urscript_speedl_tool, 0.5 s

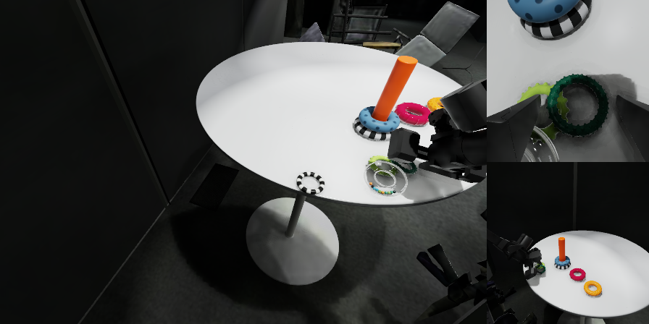R 368 384 367, -11 80 59, 96 24 -16, 74. Camera 407, -1 72 69, 100 1 0

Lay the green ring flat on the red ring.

speedl(in_tool([0.000, -0.002, 0.000, 0.00, 0.01, 0.00]), a=5)
rq_move(110)
